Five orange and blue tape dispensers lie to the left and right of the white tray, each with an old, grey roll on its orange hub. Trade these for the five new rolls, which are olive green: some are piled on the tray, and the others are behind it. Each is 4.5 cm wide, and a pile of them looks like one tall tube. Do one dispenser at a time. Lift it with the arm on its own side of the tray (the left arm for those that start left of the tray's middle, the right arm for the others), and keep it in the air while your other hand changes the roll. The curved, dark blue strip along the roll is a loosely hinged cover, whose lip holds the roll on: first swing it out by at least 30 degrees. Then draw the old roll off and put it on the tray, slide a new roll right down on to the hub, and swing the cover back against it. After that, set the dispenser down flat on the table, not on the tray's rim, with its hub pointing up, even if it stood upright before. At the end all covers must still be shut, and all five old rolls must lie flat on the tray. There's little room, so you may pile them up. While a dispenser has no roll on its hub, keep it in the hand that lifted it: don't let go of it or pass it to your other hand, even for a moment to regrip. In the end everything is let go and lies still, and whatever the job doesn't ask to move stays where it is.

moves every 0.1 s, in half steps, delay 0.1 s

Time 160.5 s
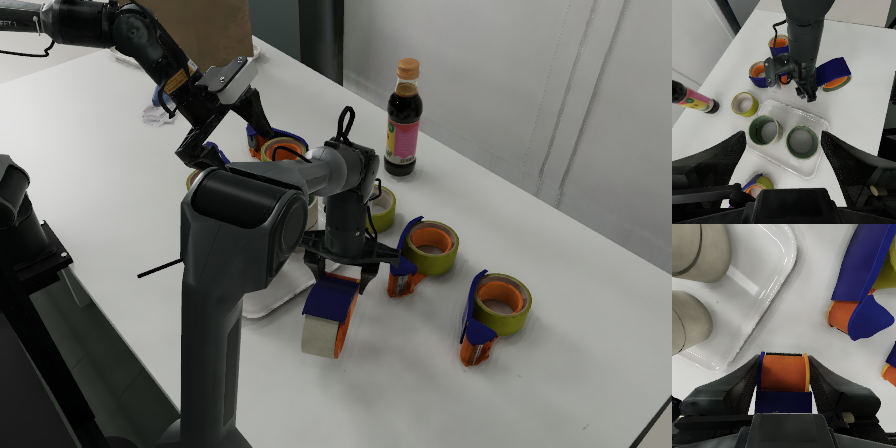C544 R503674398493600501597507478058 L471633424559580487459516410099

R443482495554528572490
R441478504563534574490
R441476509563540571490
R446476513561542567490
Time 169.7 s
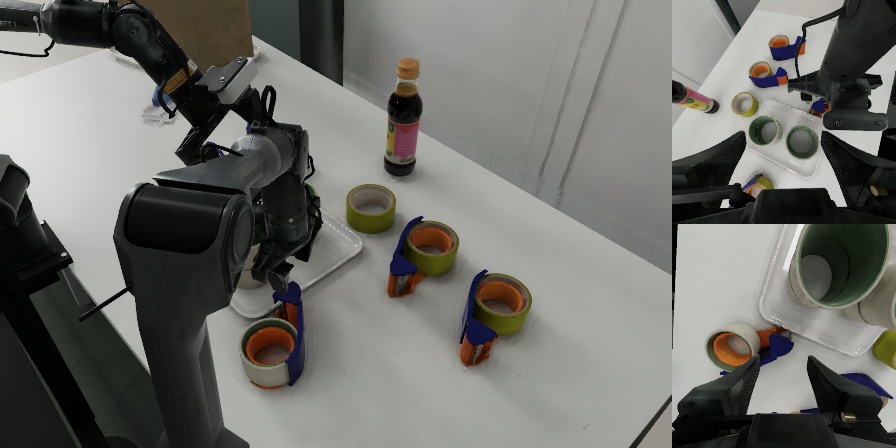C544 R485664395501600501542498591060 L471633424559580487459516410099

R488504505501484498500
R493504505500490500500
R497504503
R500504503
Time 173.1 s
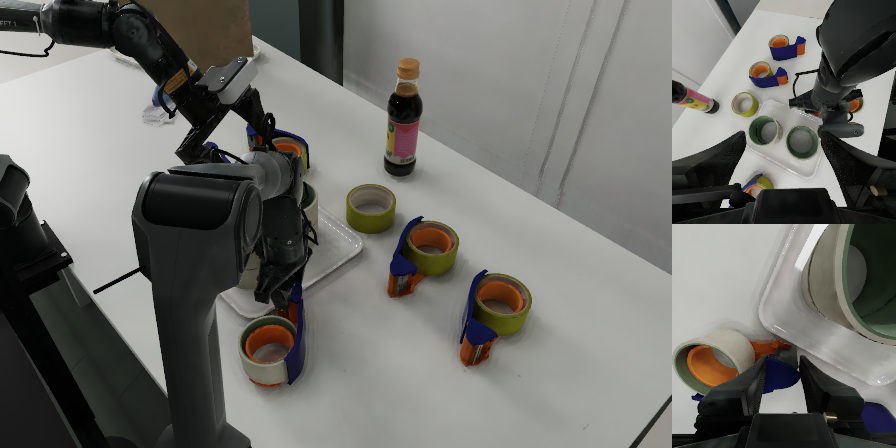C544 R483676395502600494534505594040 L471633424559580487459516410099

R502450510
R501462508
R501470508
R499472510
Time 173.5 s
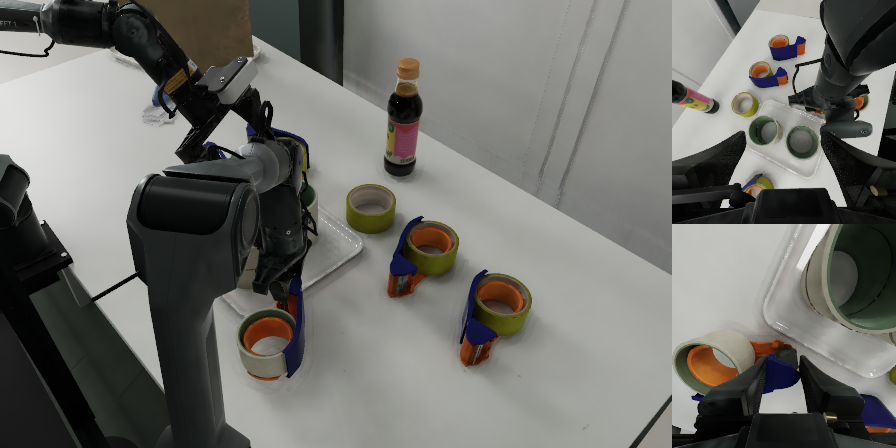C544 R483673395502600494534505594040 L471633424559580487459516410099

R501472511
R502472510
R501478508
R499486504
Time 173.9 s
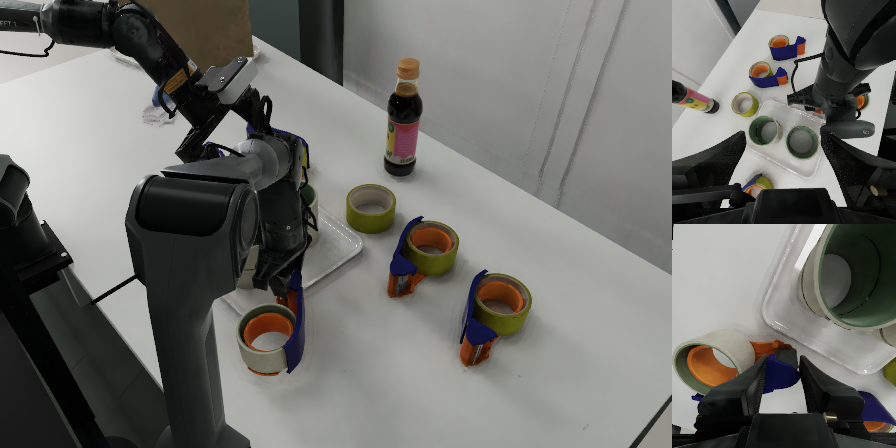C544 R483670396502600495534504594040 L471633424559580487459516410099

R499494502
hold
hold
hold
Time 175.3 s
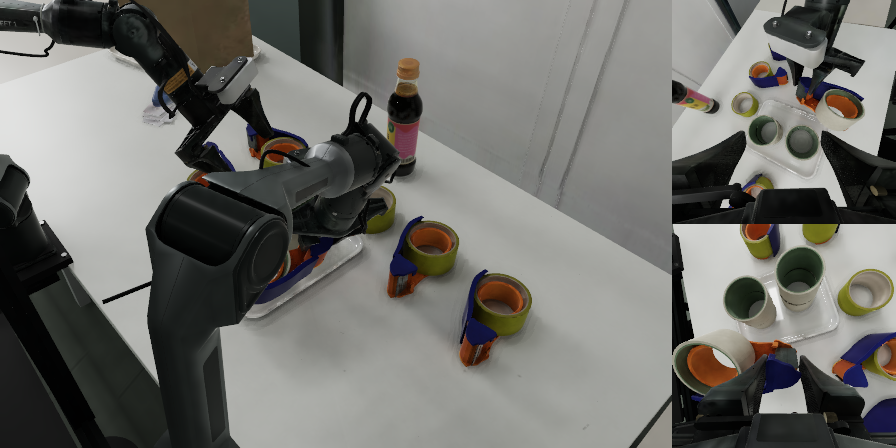C544 R496654404471589535592516536040 L471633424559580487459516410099

R585406540538598560490
R582412534536588556490
R561436524527564542490
R544458517517544529490
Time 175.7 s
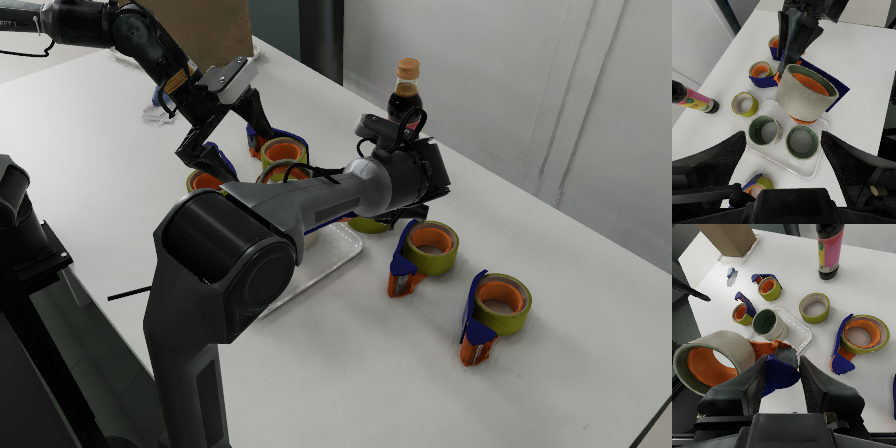C544 R506641409471573562592539497040 L471633424559580487459516410099

R527482505507528517490
R520498499499520510490
R523518477480528504490 L518502492502508501500
R529534459463538502490 L536504484503514503500
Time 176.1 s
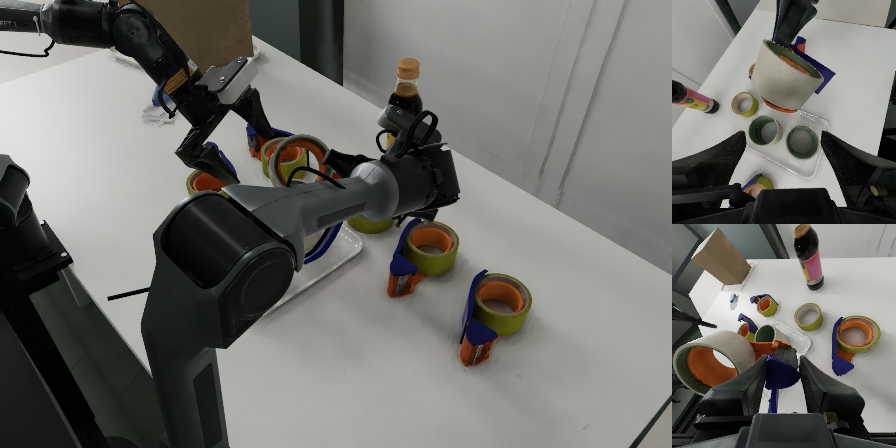C544 R511637410475567570585549483040 L471633424559580487459516410099

R537558431440554498490 L577516464503532505500
R539572417426564496490 L606530447503544508500
R537578410423572494490 L619548429503556508500
R535576408427574492490 L617560422503560508500
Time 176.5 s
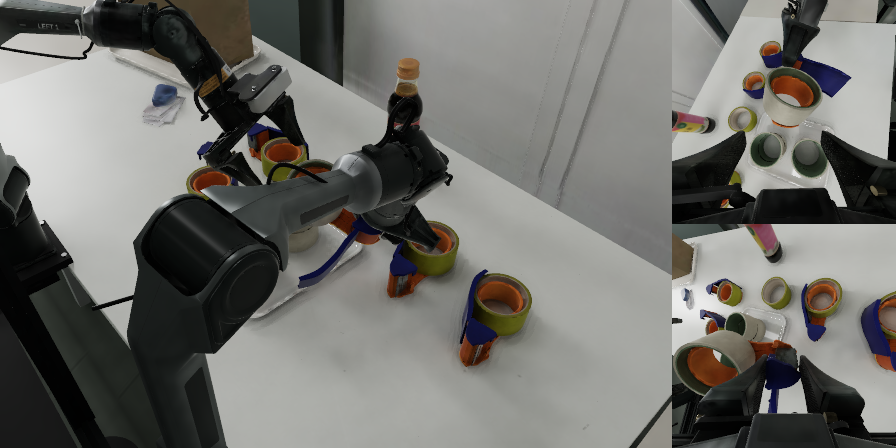C544 R515645399492587548577536447040 L484635420555581480446517418099

R528558426444560491490 L589554432502550507500
R519546442460546494490 L560544444500540506500
R511534467476526497490 L529526464500524506500
R503526484487514499490 L511510478500514503500
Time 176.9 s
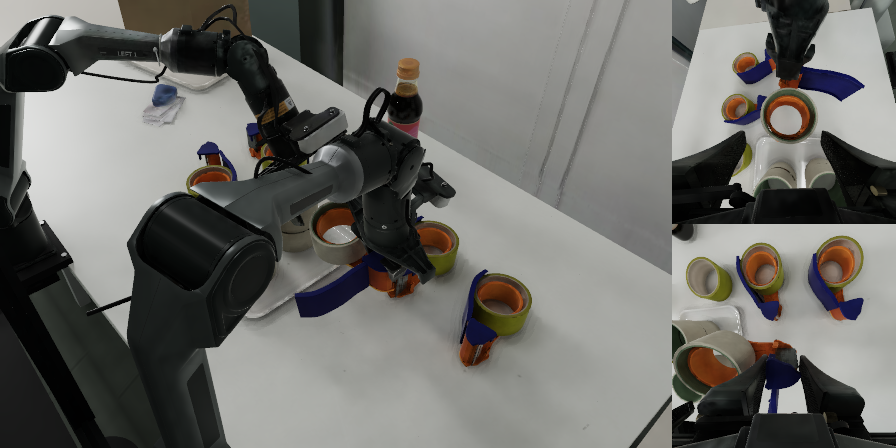C544 R519652388508598520558512419040 L499644411546583468426515434099

R502520494494506500490 L500502484499506502500
R501516498 L499500489
R501516498 L499502489
R501516498 L499502489
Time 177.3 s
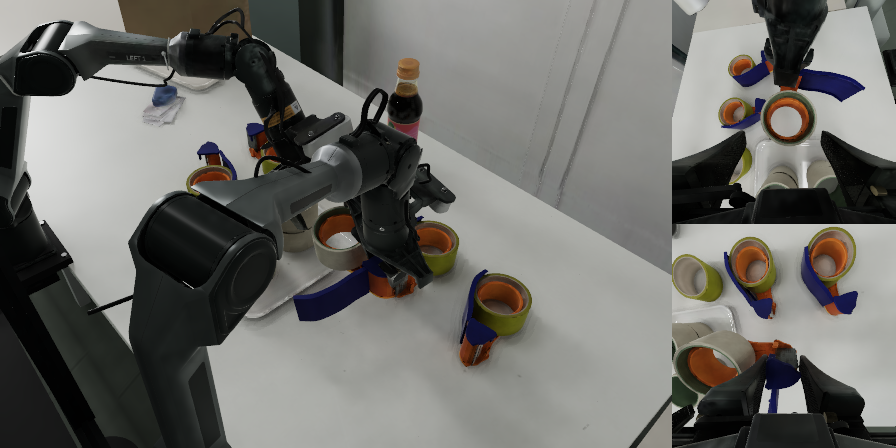C544 R519653387508598517555510417040 L500645410544583467424515436099

R501512498 L498502490
R504508501 L498502493
R505502504
R505500504
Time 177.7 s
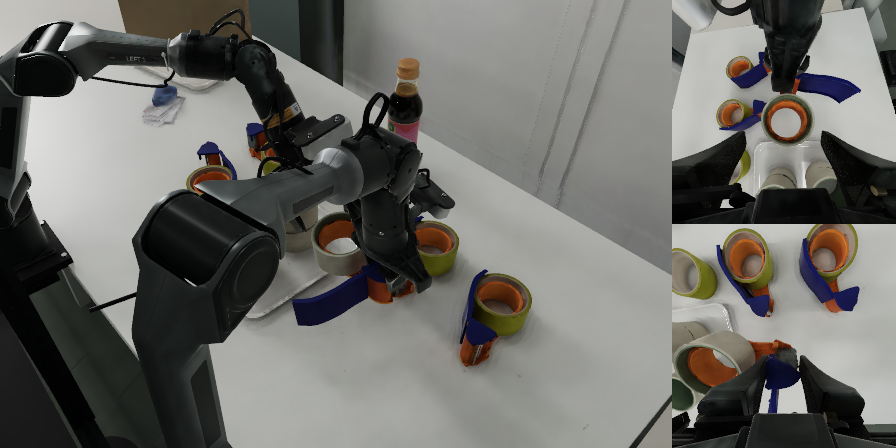C544 R519655386508599515554509417040 L500645409544583466424514437099

hold
hold
hold
hold
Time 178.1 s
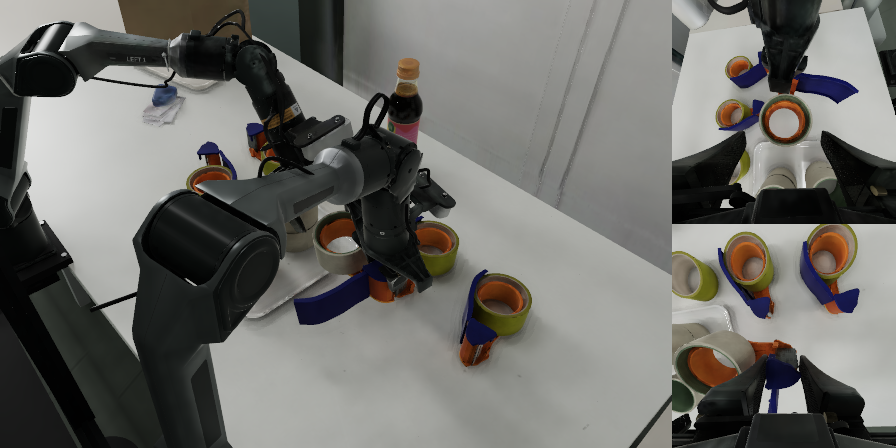C544 R519655387508598516554509417040 L500645409544583465423514437099

hold
L505506494501502498500
L511512488
L519528479501504496500
L528538474501502493500
L532544475501502493500
L531548477
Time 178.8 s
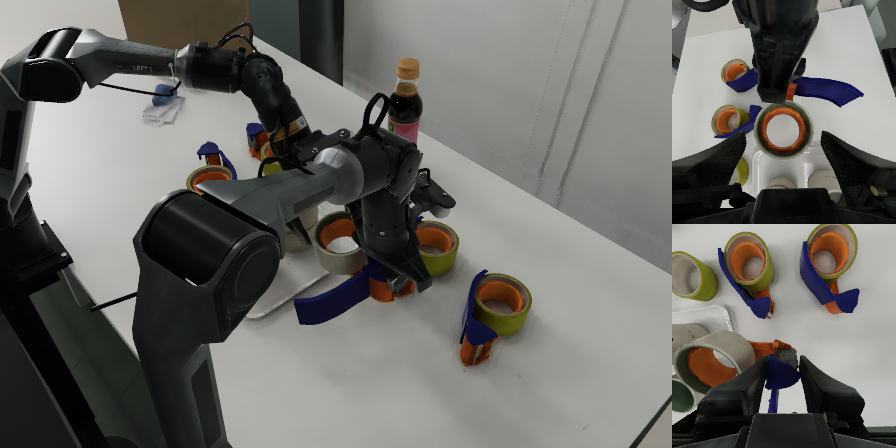C544 R519655387508598516554509417040 L502649405544582465422516439099

L523542486
L518530492
L514512496
L511500499
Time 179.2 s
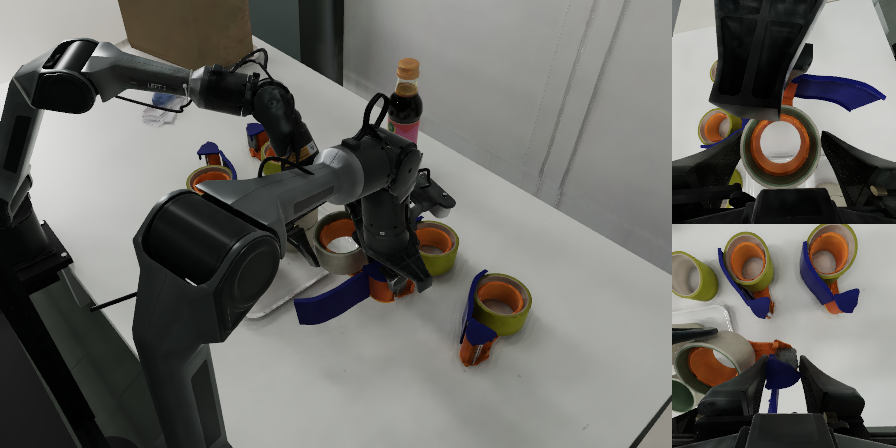C544 R519655387508598516554509417040 L505657403543583464422515440099

L507494501
L506494502
L506496502500498497460
L506496502500498497460
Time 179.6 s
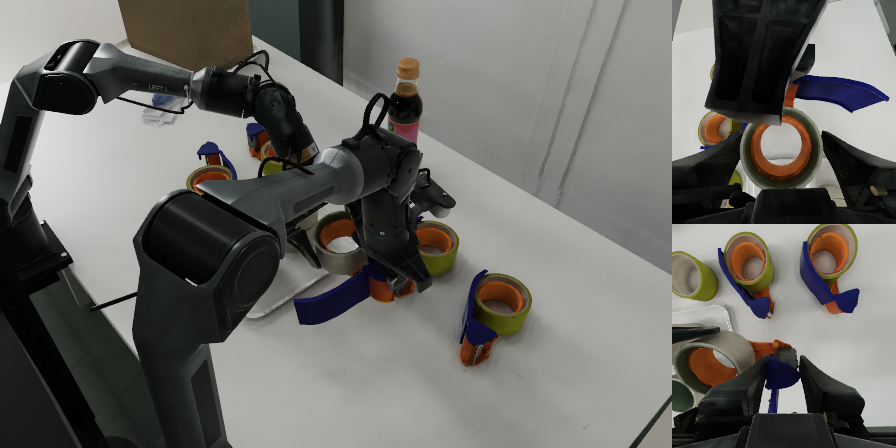C544 R519655387508598515555509417040 L506657402544583465422516440093

L504496501500498497460
L503498500500498497460
L502498501500498497460
L498488499
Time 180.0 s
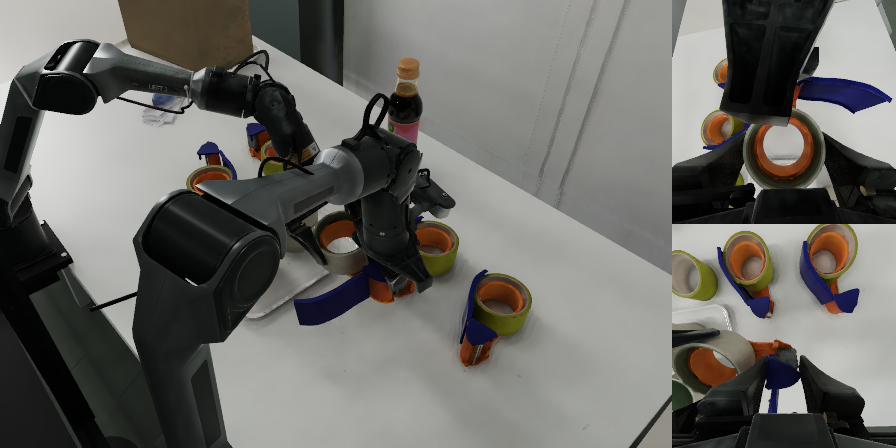C544 R519655387508598515555508417040 L506656403545582465422516439086

L495478496
L492456493
L488434492
L488430492
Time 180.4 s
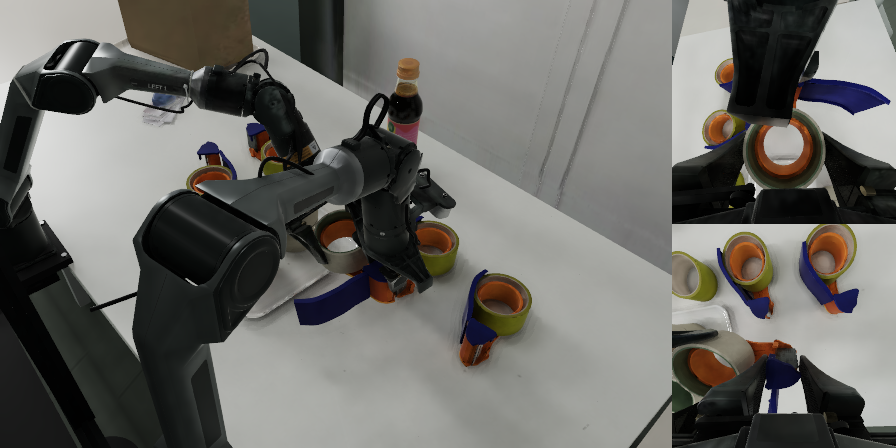C544 R519655387508598515554508416040 L506655402545582465423516439086

L488436492
L491460495
L491478498
L493488502
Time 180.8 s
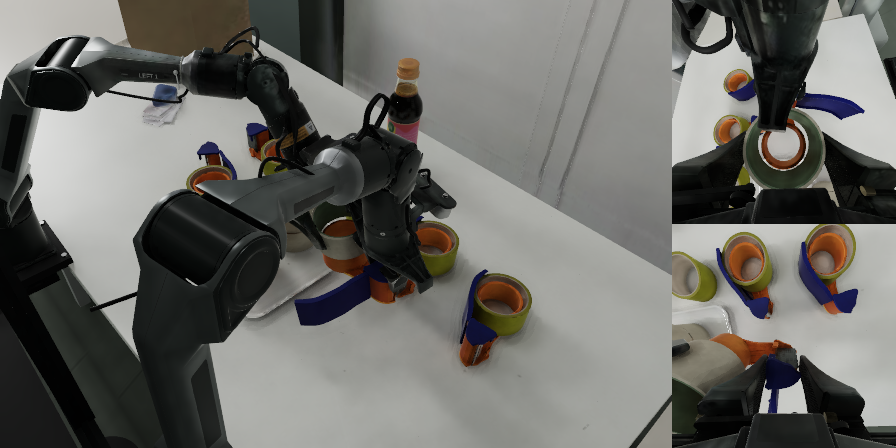C544 R519655386509598515554508416040 L506647401546581464423517439086

L495490503
L495490503
L496490505
L496492502
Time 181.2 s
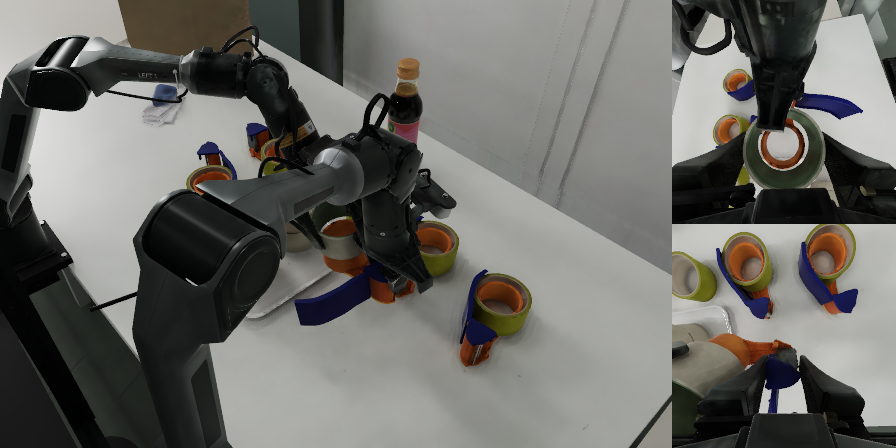C544 R519655386509598515554508416040 L505646401546582465423517439086

L499494502
L499496502
hold
hold
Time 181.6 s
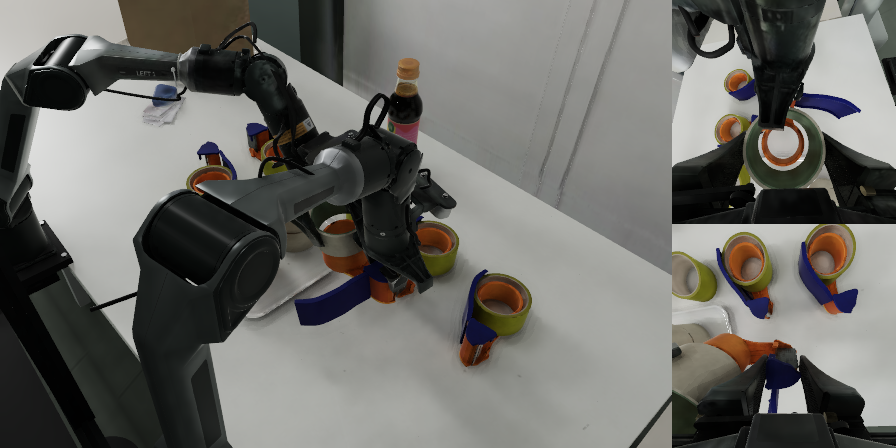C544 R519655386509598515554508416040 L505645401546582465423517439086

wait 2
L492500512
L484498521
L464498543
L450500566500498503490
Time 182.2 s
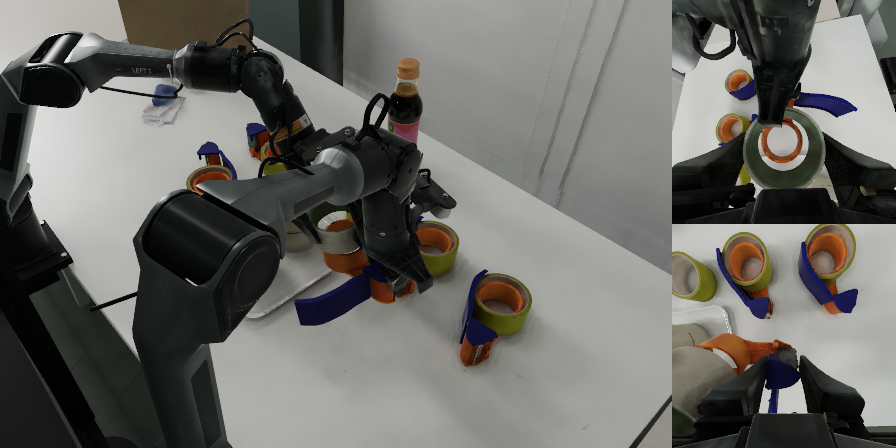C544 R519655386509598515554508416040 L503644402546582465423517439086

L434496572498480506490
L423490566493462508490
L410490548488430511490
L402492539485406514490
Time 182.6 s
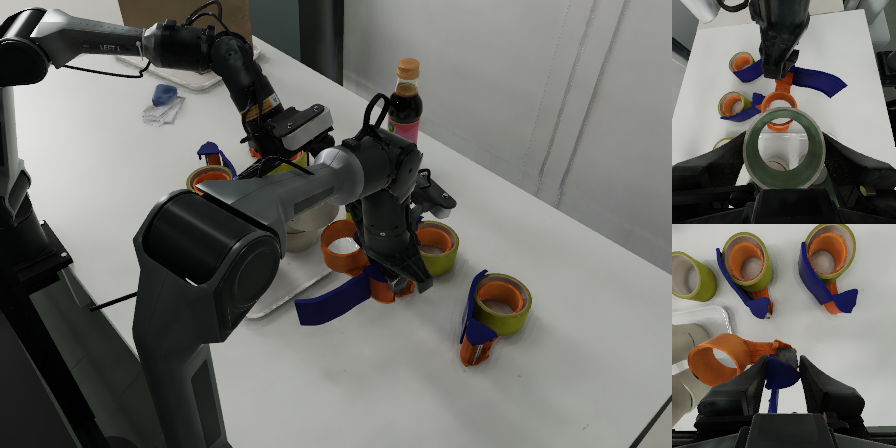C544 R519655386509598515554508416040 L491642412547583470430514430086

L399504536481394510490
L400514529478392507490
L422518525480416501490
L445518521483436498490
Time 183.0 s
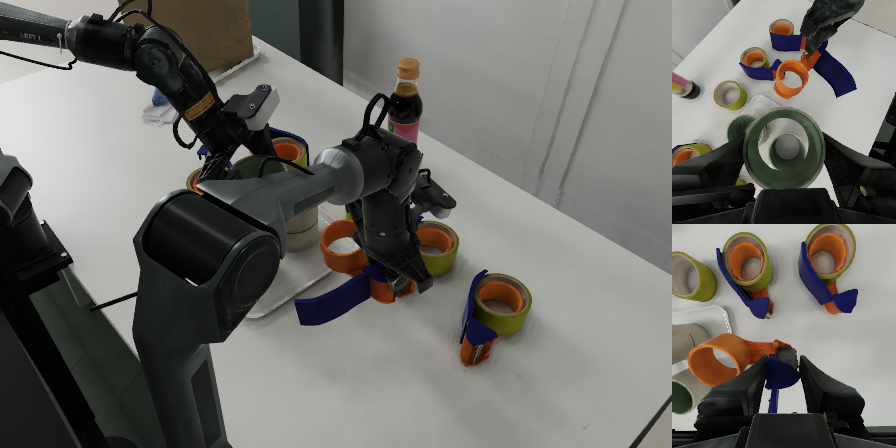C544 R519655386508598515554508416040 L474641418553585491479503402086

L472512513491466498490
L490510505497484497490
L500508503
L502508501
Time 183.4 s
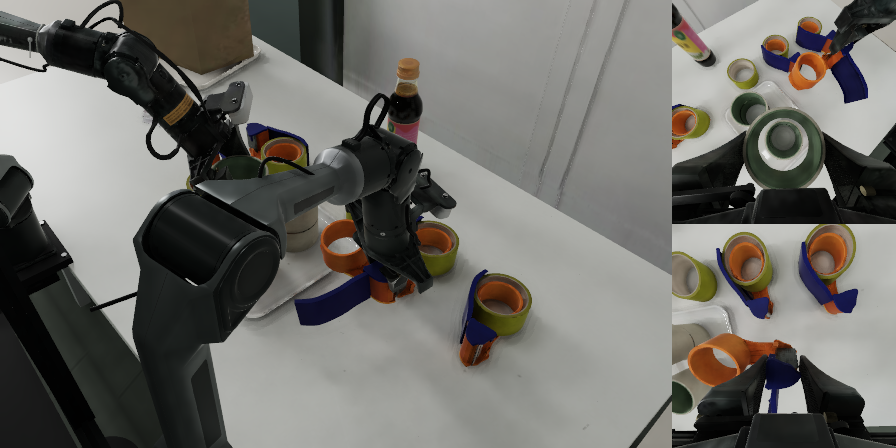C544 R519655386508598515554508416040 L468641420554584499500498400086

L502508501
L502508501
L502506501
L500504500
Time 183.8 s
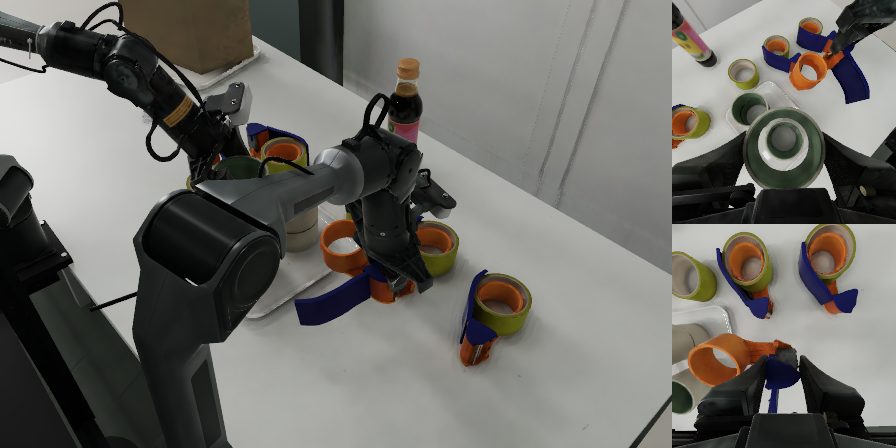C544 R519655386508598515554508416040 L469642420555584499500499400086

hold
hold
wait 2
L501512498
L501522498
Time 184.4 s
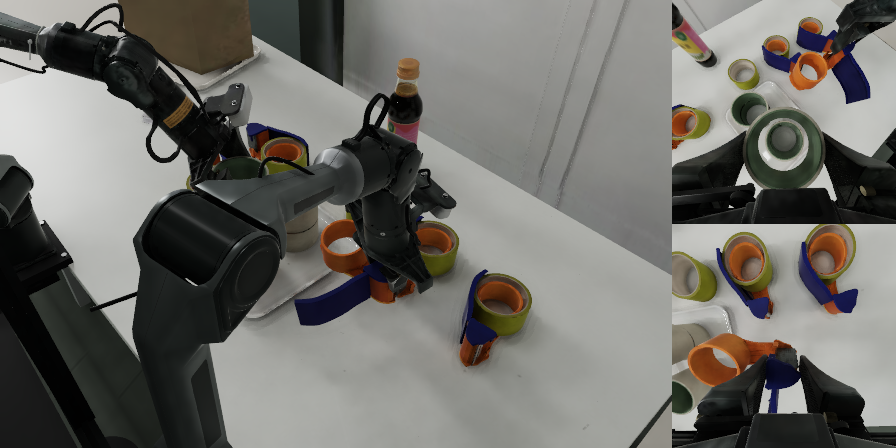C544 R519655386508598515554508416040 L469642420555583499500499400086

L503540497
L503548497497500500490
L504550495
L503538497
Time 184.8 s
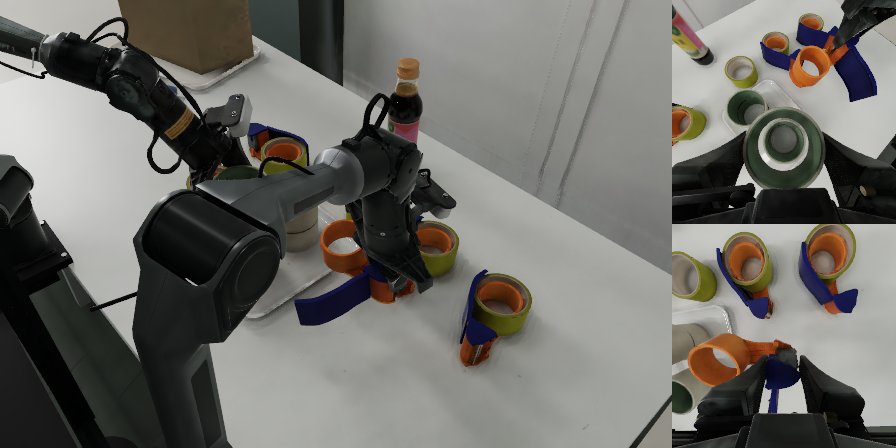C544 R519655386508598515554508416040 L468647419556583499500499400086

L503532497
L503528497
L503528497
L501528498
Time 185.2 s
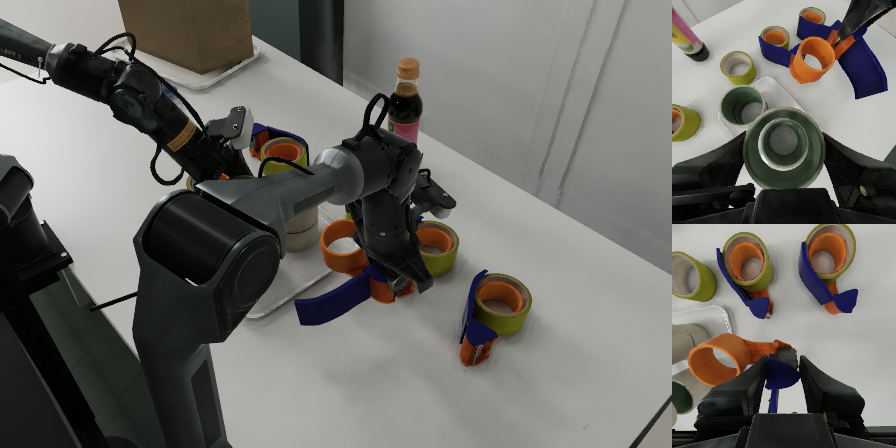C544 R519655386508598515554508416040 L469651419556583499500499400086

L500528497
L500522497
L500522497
L501522498
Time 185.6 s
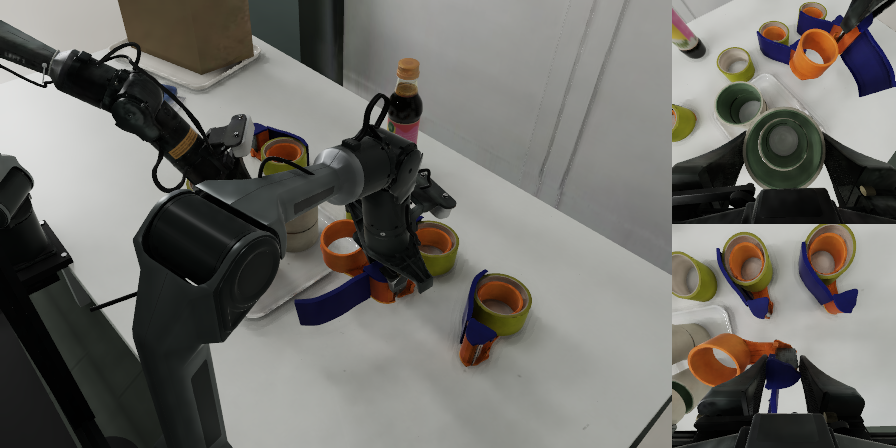C544 R519655386508598515554508416040 L469654419556583499499499400086

L501518498
L500514500
L500510500
L500508500
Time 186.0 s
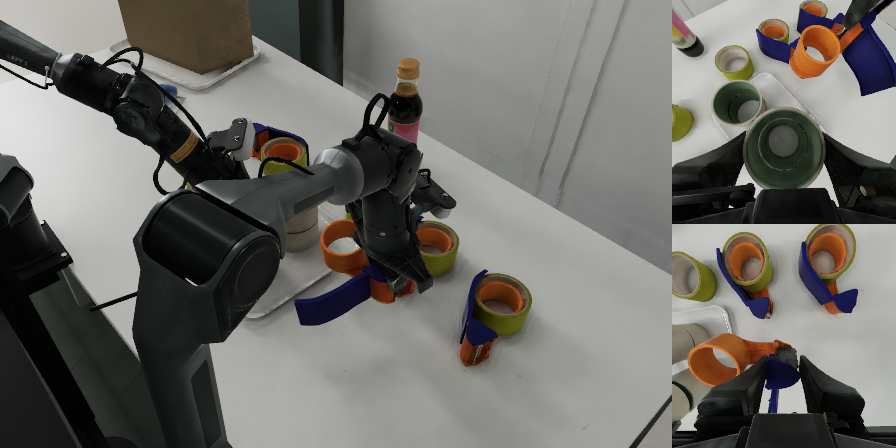C544 R519655386508598515554508416040 L469656419556583499499499400086

L500508500499500502515
L500508500499500502515
L500508500499500502513
L500506500
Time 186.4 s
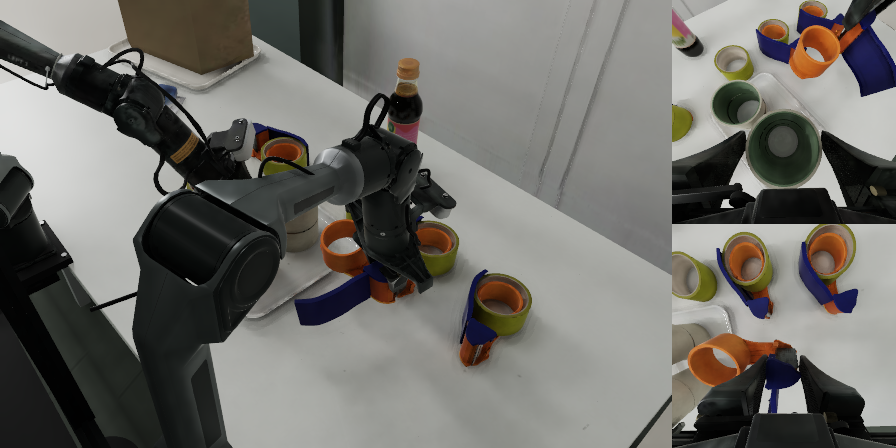C544 R519655386508598515554508416040 L469656419557582498499498400099

L499506502
hold
hold
hold
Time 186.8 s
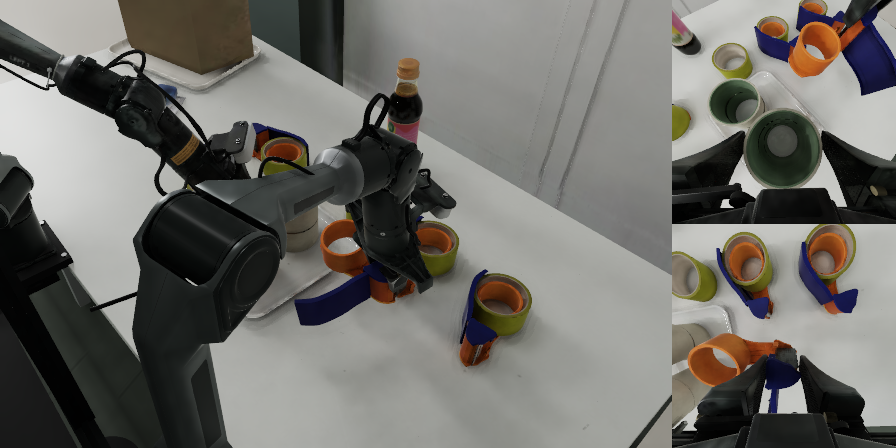C544 R519655386508598515554508416040 L469657419556583498499498400099

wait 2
L493492499
L487482499
L475460502
L462438504
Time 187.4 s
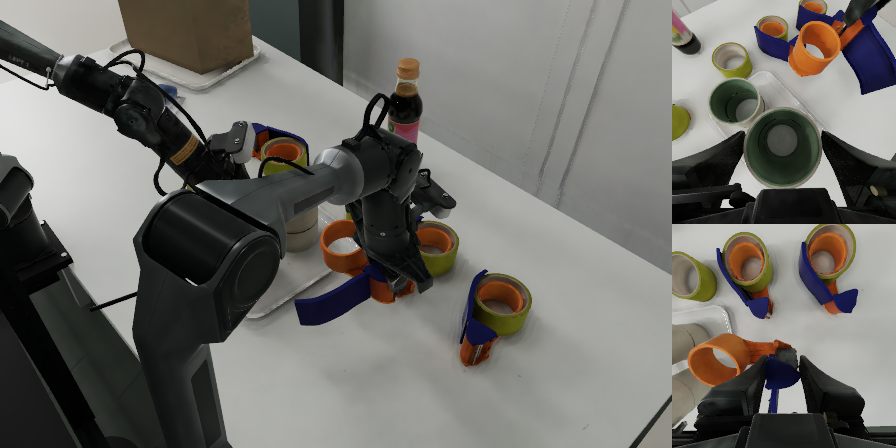C544 R519655386508598515554508416040 L468656419556583498499498400099

L477430511499496502500
L498428517496494502500
L546446535490490502500
L581466547486488501500
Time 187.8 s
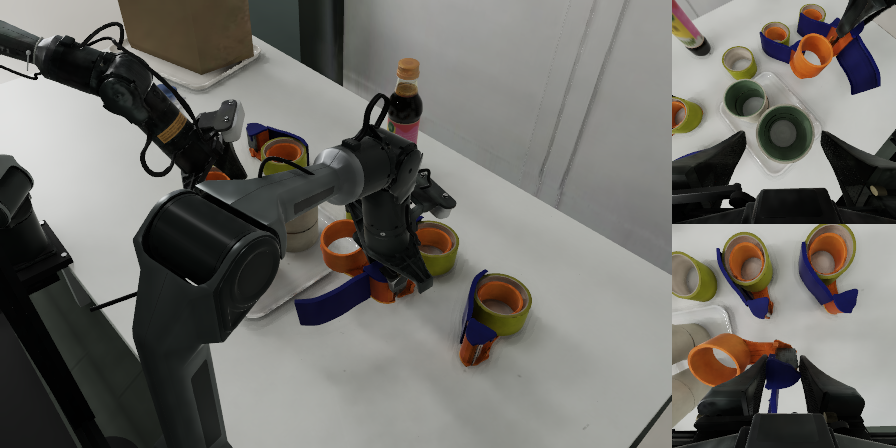C544 R519655386508598515554508416040 L466647420554584498501497400099

L609496561487490499500
L619518565490494499500
L619534570494500498500
L619540573498504496500
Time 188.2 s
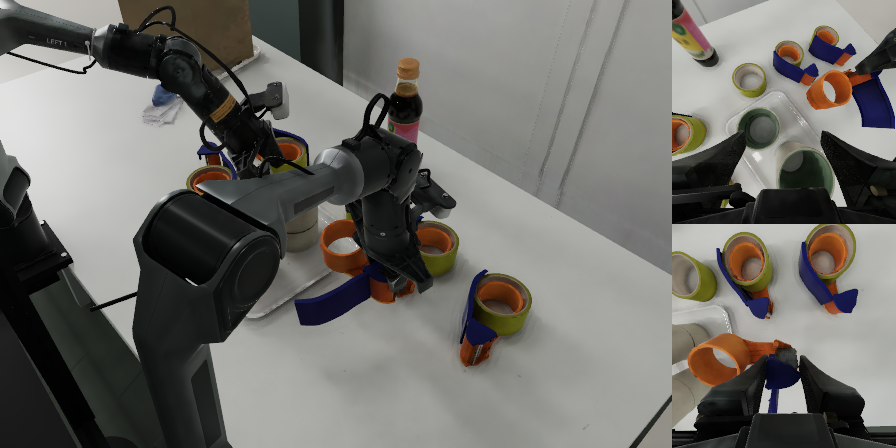C544 R519655386508598515554508416040 L483648430554584495507490401099

L611550577505508494500
L607554578509510492500
L594560578514512491500
L586560575515512492500
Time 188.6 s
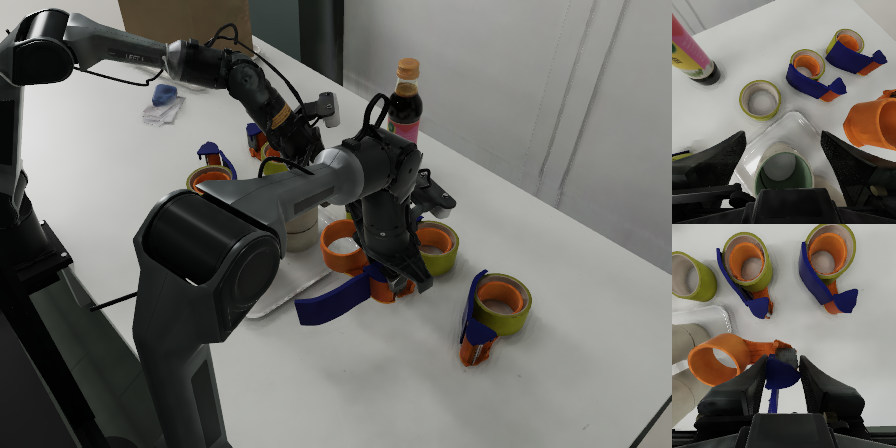C544 R519655386508598515554508416040 L499659441554584494504491400099

L565546560515510492500
L547530547511508494500
L527506527508504494500
L517488515504502495500
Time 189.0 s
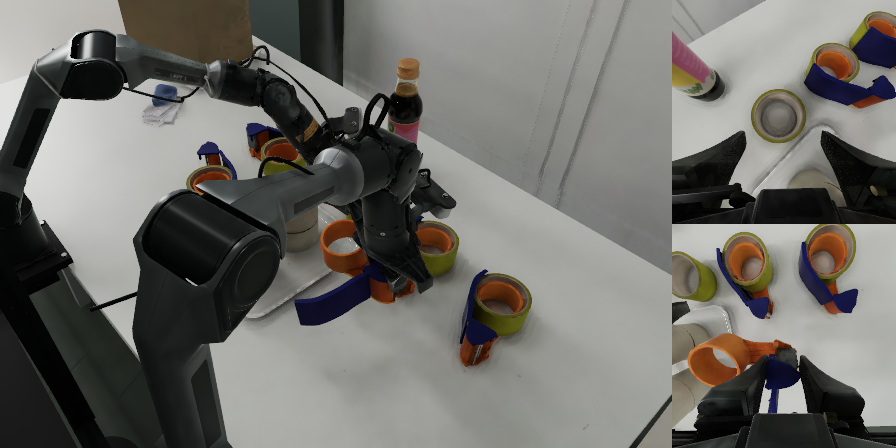C544 R519655386508598515554508416040 L510672451555583496497498400099

L512480508
L509480505
L505484504
L505488504
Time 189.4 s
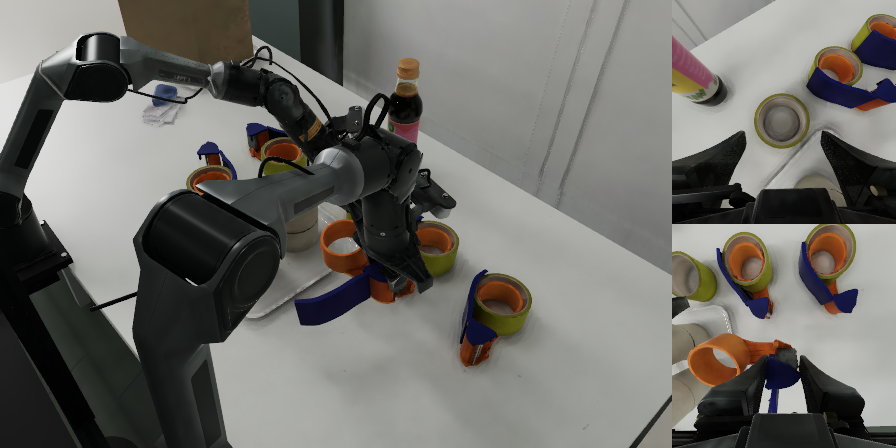C544 R519655386508598515554508416040 L511671452556583497496499400099

L503488503
L500492503
hold
hold
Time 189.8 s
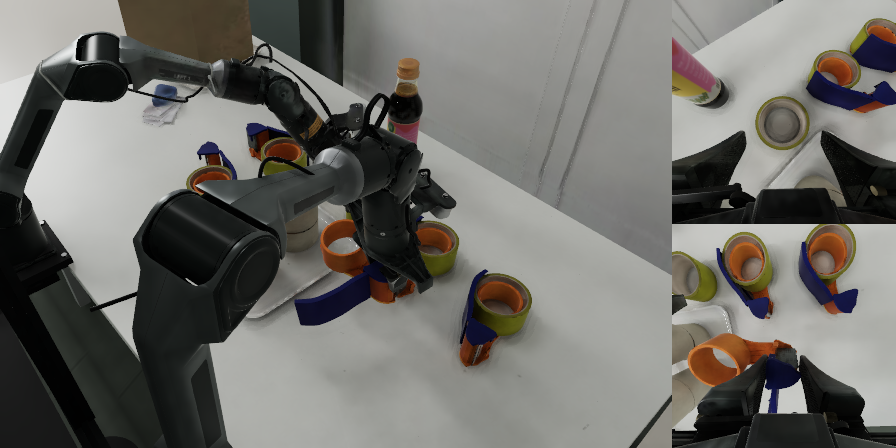C544 R519655386508598515554508416040 L512670452557582497496499400099

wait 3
L507506501500500497500
L513514501501502496500
L524530503
L537544503501502496500
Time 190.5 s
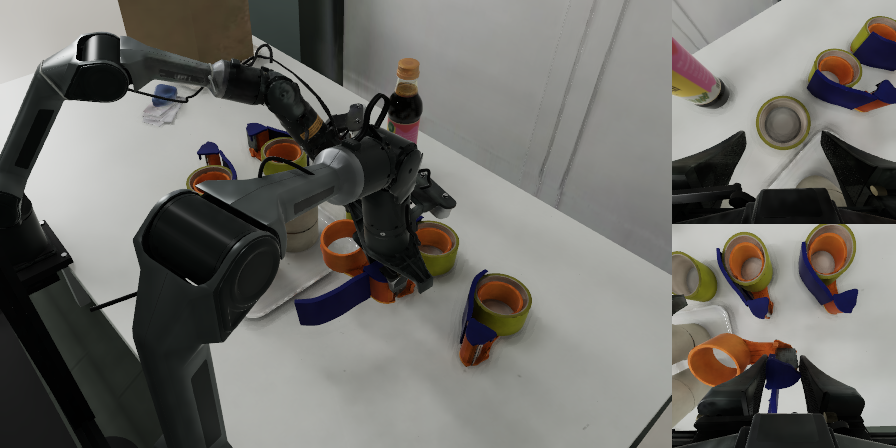C544 R519655386508598515554508416040 L512671453557582497495500400099

L541550502
L541550496
L529532494
L522522493
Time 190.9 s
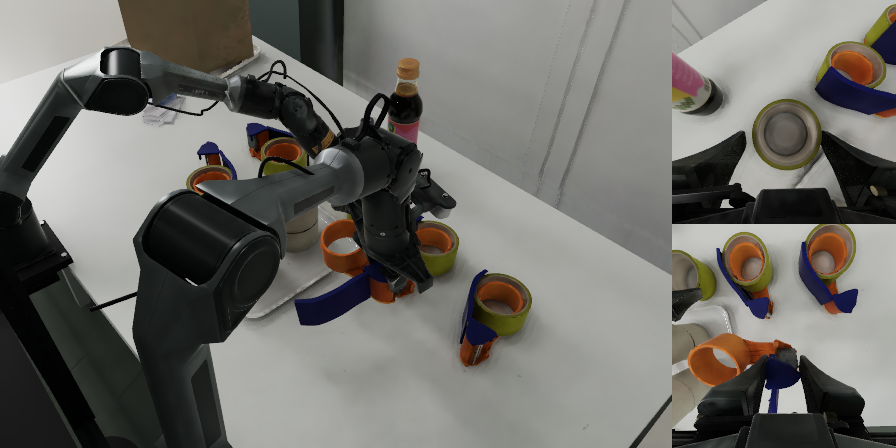C544 R519655386508598515554508416040 L517679454557582497495500400099

L519516493
L516510490
L511506491
L508504491
